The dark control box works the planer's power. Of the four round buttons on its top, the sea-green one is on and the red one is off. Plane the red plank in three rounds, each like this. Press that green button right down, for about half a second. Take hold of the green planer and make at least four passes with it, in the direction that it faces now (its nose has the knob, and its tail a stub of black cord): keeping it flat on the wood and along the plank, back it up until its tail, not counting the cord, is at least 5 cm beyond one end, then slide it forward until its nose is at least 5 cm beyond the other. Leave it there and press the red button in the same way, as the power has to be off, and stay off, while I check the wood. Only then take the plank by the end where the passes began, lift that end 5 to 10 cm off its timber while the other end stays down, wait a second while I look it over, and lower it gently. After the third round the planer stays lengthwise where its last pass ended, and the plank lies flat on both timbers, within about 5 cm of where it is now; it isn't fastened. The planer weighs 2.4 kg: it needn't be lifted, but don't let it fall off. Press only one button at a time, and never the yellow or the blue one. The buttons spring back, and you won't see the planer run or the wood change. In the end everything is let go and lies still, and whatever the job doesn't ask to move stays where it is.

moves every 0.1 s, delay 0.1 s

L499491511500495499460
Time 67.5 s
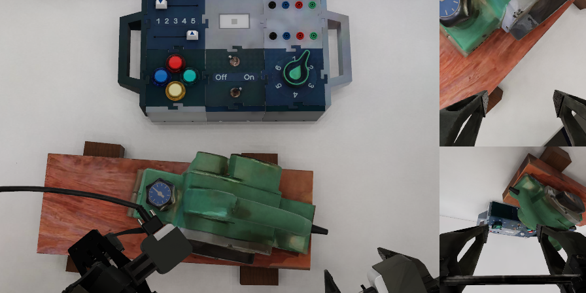C580 R543670240477579557408502461070 L469687235509599511559504419070

L497482522499490498460
L498475532500485497460
L499474535500483497461
L502478537500481496474
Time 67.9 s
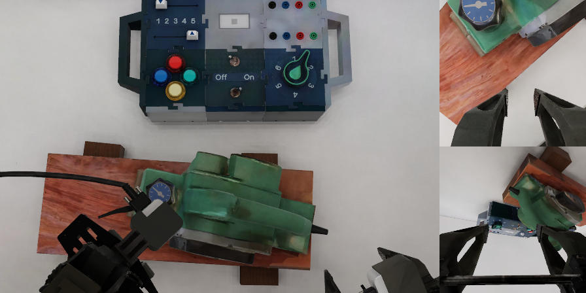C580 R543670240477579557408502461070 L467681243508599511570502429009

L505482538500480495491
L506486538500478495500
L507488537500478495500
L508491536500478496500
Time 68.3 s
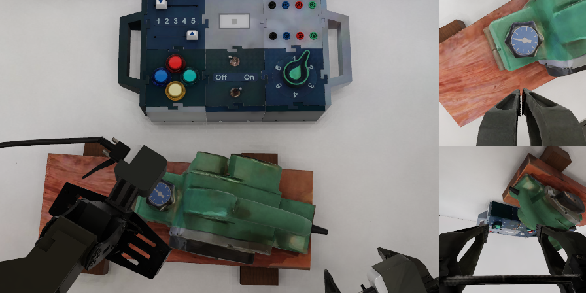C580 R543670240477579557408502461070 L469677255510599512586497450000

L508492535500479496500
L509492535501479495500
L509493535501479495500
L509493535501479496500
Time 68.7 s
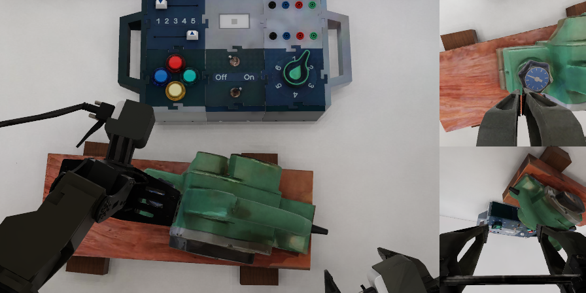C580 R543670240477579557408502461070 L471677266511599513597493475000

L510494535501478496500
L510494534501479495500
L509495534501479495500
L509495535501479496500
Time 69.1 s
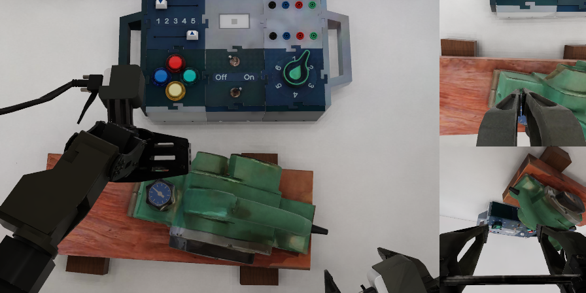C580 R543670240477579557408502461070 L474678277511598514599488503000

L509494535501478496500
L509495535502479496500
L510496536502479496500
L510498537502479496500
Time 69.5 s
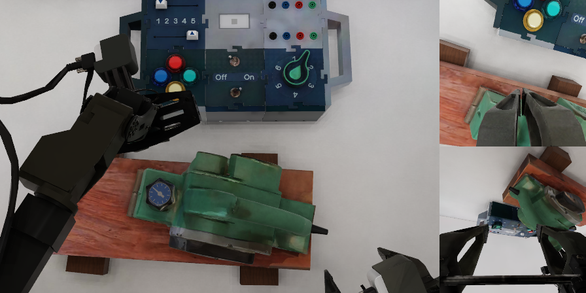C580 R543670240477579557408502461070 L478681288511598516594485530000

L510499537501479496500
L511501537501480496500
L511503538502480496500
L511505534502484497500
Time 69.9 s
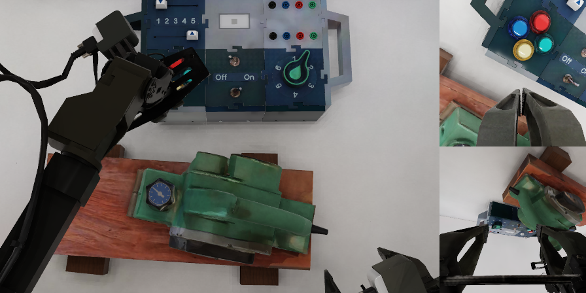C580 R543670240477579557408502461070 L482686300510598517582482554000

L510504529503488497500
L508501523503491498500
L504494516503495498500
L504493513503496499500
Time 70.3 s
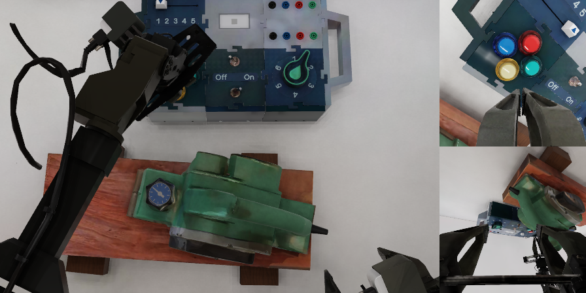C580 R543670240477579557408502461070 L485691307510598517575481564000

L504493513503496499500
L504493513503496498500
L504492511503497498500
L503490510503497499500
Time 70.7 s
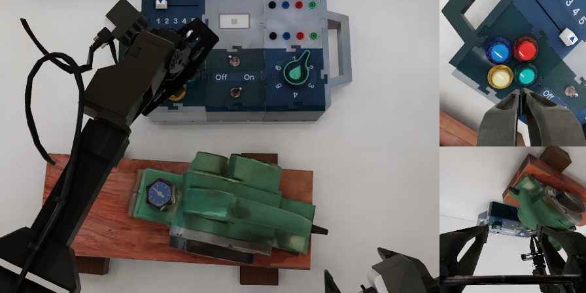C580 R543670240477579557408502461070 L486694310509598518572481567000

L502488509503498499500
L503488508503498499500
L503488509503498499500
L503489509503498499500
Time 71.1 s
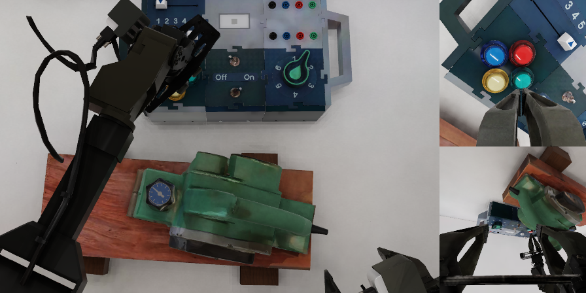C580 R543670240477579557408502461070 L486696311509598518570481569000

L502487508503498499500
L502486506504499499500
L501483505504499499500
L501484504503500499500
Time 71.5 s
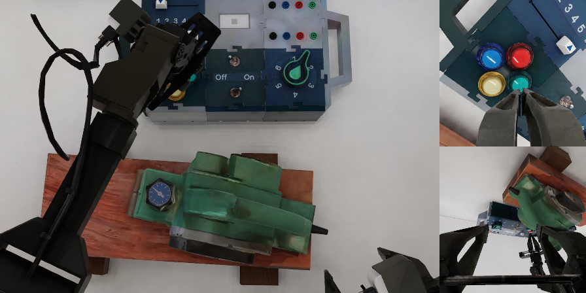C580 R543670240477579557408502461070 L487696312509598518569481570000

L501484503503500499500
L501485504503500499500
L501484504503500499500
L501485503503500499500
L501484504503500499500
L501484503503500499500
L501485503503500499500
L501484504503500499500
L501484503503500499500
L501485503503500499500
R497499502496506503500 L501496503503499499500
R495497504493513506500 L501508504503499499500
R492494507491516508500 L501513503
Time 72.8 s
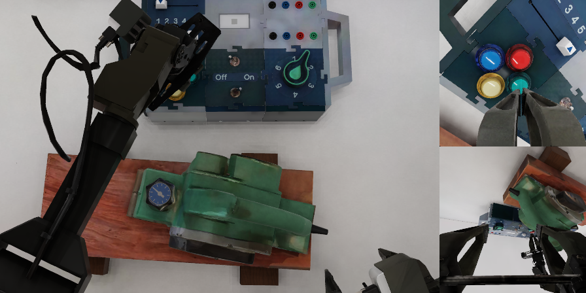C580 R543670240479581555405497469070 L487699313509598519568480570000

R490492508491516508500 L500514502
R490492509491516508500 L499512501501500500500
R489492509491516508500 L499514499499500501500
R489491508491516509500 L498513498
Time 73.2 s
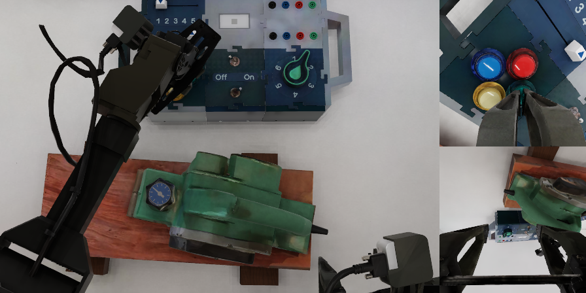C580 R540669242482585549402484491070 L487703313510597520568479570000

R489491508491517509500 L498513498
R489490508491517509500 L498504499499500501500
R489491508491516509500 L499494502501500500500
R489491508491516509500 L499483501
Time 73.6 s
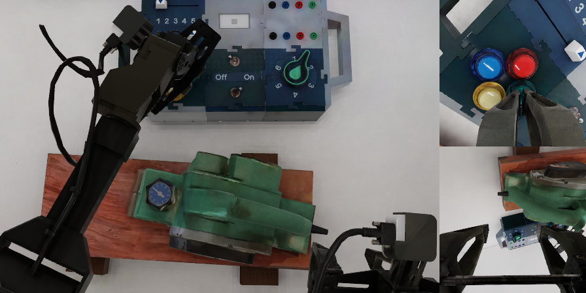C580 R538668244482589542404474515070 L487703313510597520568479570000

R489491508491517509500 L500474501
R490490509491517509500 L500462502501499500500
R491490509491517509500 L501450504502498499500
R492490509491518509500 L501445503502497499500
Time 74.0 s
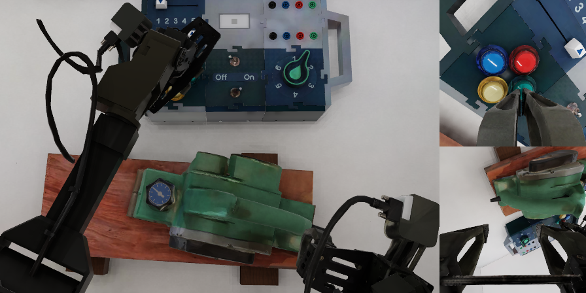C580 R534666246481592534413468537070 L487698312508598517568482571000

R492491509491518509500 L501441503503497499500
R492491509491518509500 L499444494502494499540
R492490509491518509500 L497447487501492499540
R492491509491518509500 L497448477500490499540
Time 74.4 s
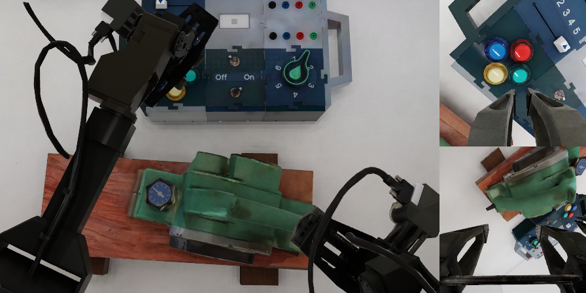C580 R531665248478594527427466560070 L485688310507599514562485577029

R492491509491518509500 L496451470500489500540
R492491508491518509500 L497457466499488500528
R492490509491518509500 L497463464499488500513
R492491509491517509500 L495469462499488500500
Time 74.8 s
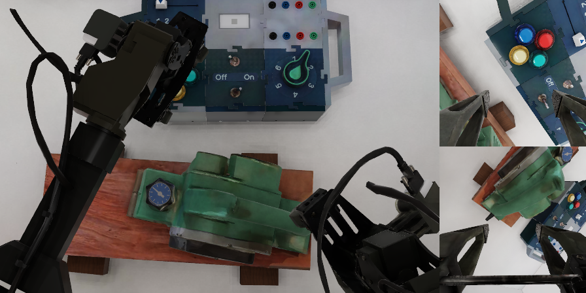C580 R529664250473594520447468578070 L483680299503600509549491587069

R492492508491517509500 L494471462499488500500
R492491508491518509500 L495474462499489500500
R491492508491518509500 L495476462498489500500
R491492508492518509500 L495480461499490500500
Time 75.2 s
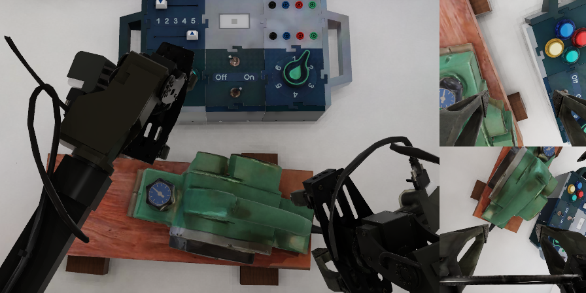C580 R526663252467593515469474591070 L481676286500600503534497594069

R492493508491518509500 L495483460499490499500
R492494507491517509500 L495489462499492499500
R493494507492516508500 L495492466500494499500
R494494505495512506500 L497493475501496499500
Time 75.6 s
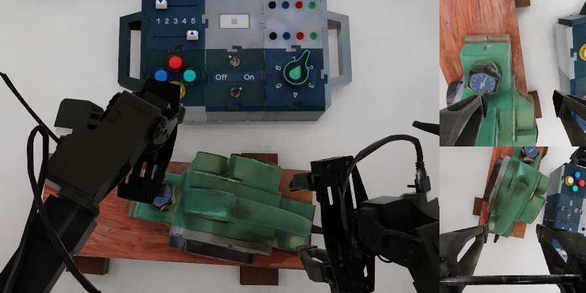C580 R523663254461591512491484598070 L478677273499600498523502597069

R495496504496510505500 L499494480
R496497504496509505500 L499496482502499499500
R496497504497508505500 L499496484502499499500
R497498504497507504500 L501494486
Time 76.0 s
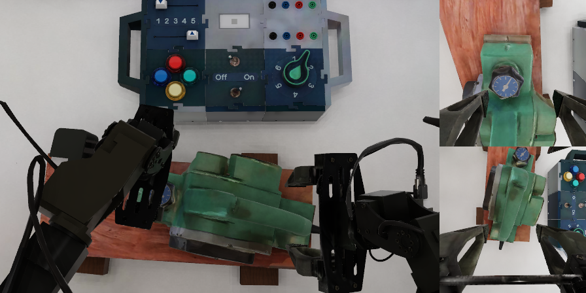C580 R521664254458590511502489599070 L477679266499600498521502598069

R497498502498506504500 L501494489502499499500
R499498502498504503500 L501492492
R499499501498505503500 L502490496
R498502500496507503500 L502489498
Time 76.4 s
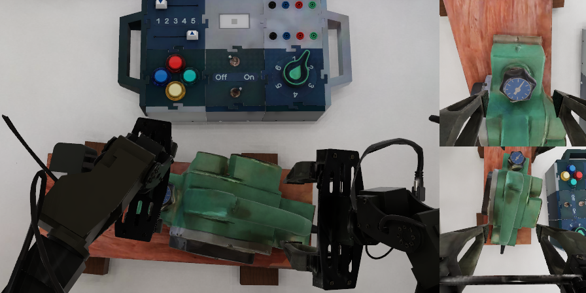C580 R520664255455589511508492599070 L476680264499600497520503598069

R498503500496508503500 L502489499
R498503500496508503500 L502489499
R497503500496507504500 L502490498
R498503499497505503500 L502490498
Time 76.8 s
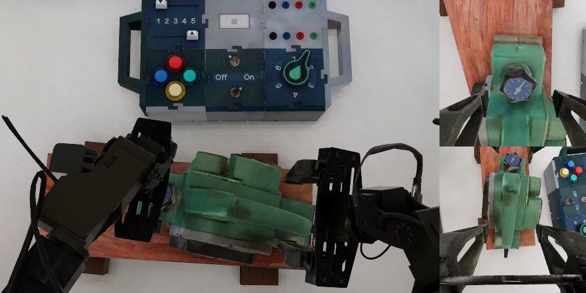C580 R519665256453588511517497599070 L476680264499600498520502598069

R500501499498503502500 L502491499
L501493499
R501498499 L501493499
R501499498 L502493499
